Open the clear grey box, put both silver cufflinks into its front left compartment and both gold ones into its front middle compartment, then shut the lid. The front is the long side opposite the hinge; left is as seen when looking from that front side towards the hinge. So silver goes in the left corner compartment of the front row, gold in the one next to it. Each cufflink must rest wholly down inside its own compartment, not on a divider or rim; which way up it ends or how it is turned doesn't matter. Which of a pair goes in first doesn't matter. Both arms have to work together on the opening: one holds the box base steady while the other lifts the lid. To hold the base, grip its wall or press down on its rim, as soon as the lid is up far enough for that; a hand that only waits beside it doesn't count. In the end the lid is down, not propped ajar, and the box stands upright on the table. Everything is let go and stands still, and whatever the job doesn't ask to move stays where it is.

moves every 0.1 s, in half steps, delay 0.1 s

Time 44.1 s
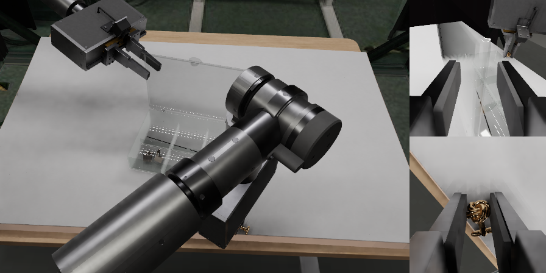C550 R517648326504600503555495583013e467579260 L481613382579525443443492418023e343585440

R500490500500500500506
R502482501
R503478504
R501478503
R502478501502502501500e512498495
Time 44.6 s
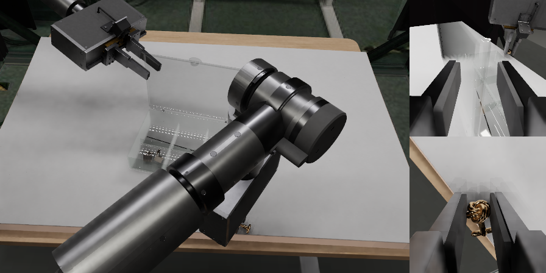C550 R517645326504600503556496583013e467578260 L481613382579525443443492418023e343585440

R501478503502504501500e515498494
R504480497502514501500
R501482498505526503500
R500490500504516502500
hold
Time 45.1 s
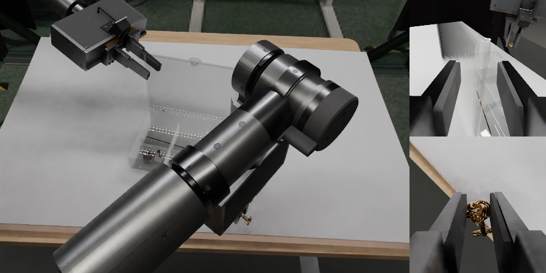C550 R517639327503600505565494576013e469578260 L481613382579525443443492418023e343585440

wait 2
R499500502e500500500
R498498508502506501500e500500500
R494494515504512500500e500500500
R489492524505516498500e499500502
R488492530505520498500e501498503
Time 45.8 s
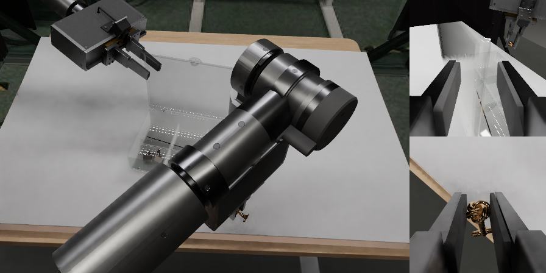C550 R516639329502600507571493570013e469578260 L481613382579525443443492418023e343585440

R484492533507524499500e501496503
R482490536507526499500e500496504
R478490540508530502500e502494505
R476488544510532503500e502494505
R474488543509532505500e502494505
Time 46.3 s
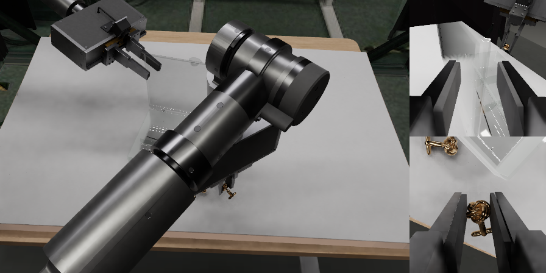C550 R511636340504599515589489545013e469578260 L481613382579525443443492418023e343585440

R471490541509534505500e502496505
R470492538509534505500e501498503
R469494535510534508500e501498503
R470494534507534508500e503496504
R469496531507532508500e503494504
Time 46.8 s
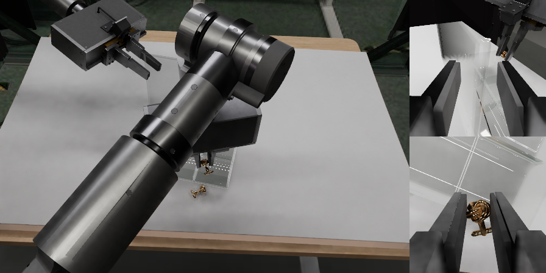C550 R502634350503597522599494511013e469577261 L481613382579525443443492418023e343585440

R471496527507530508500e504496502
R474500522504528509500e504496502
R478500520504524509500e503496504
R480500516503522506500e501498503
R484500512502518505500e502498501
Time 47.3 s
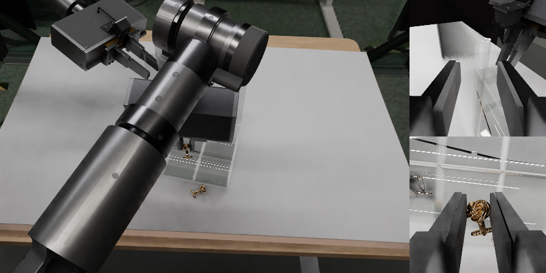C550 R495633357501596527599503484013e470576262 L481613382579525443443492418023e343585440

R488500509503512504500e502498501
R493500505501506503500e500500500
Re499498502
hold
hold
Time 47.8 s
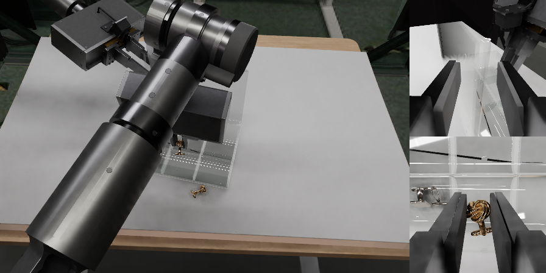C550 R493633358501596527598505479013e470575262 L481613382579525443443492418023e343585440

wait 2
R500510500
R500522500
R498526499
R496526498
R496524500
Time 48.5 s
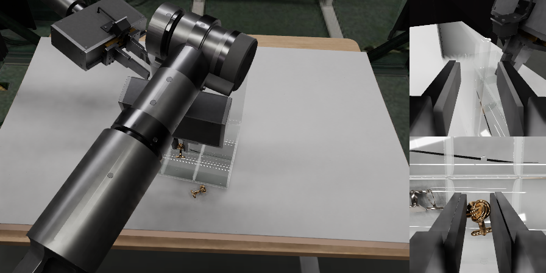C550 R494637358501596528597505478013e469576262 L481613382579525443443492418023e343585440

R497524501
R498526499
R496526498
R496520500
R496516500
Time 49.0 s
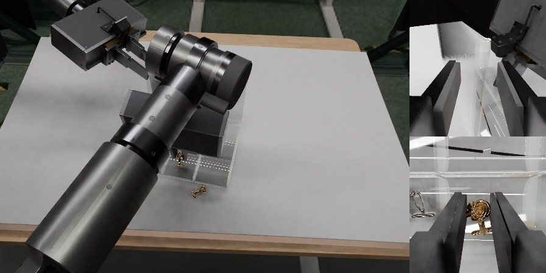C550 R493643358501596528597505478013e468578261 L481613382579525443443492418023e343585440

R498510499500498500514
hold
R500500500500500500494
R500500500500500500492
hold
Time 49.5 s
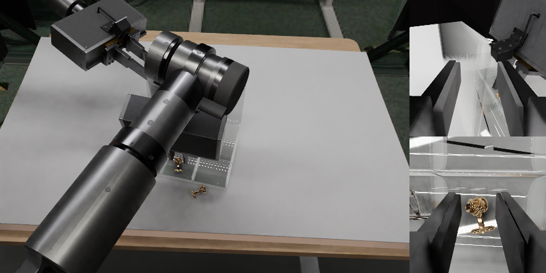C550 R493644358501596528598505479020e467578261 L481613382579525443443492418023e343585440

hold
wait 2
R502490501
R504480502
R504476502
R504476500
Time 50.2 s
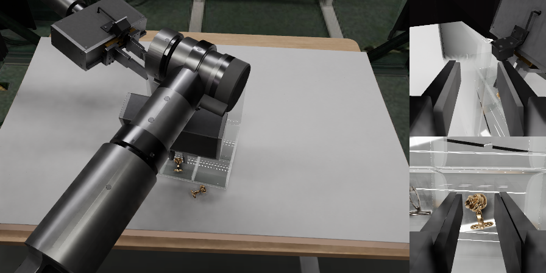C550 R493642358501596527598505480019e468578262 L481613382579525443443492418023e343585440

R504476500
R506476501
R507476499
R504474500e496496503
R504474500501500498513e495496504
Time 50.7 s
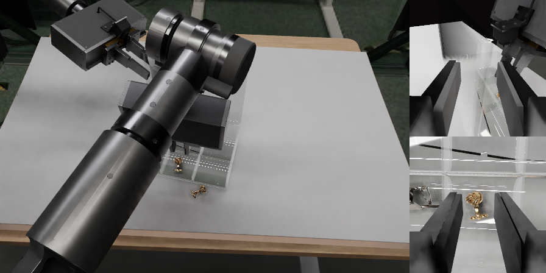C550 R494637358501596527598505479019e469576262 L481613382579525443443492418023e343585440

R502476501500500500513
R502486501
R501494503
hold
hold
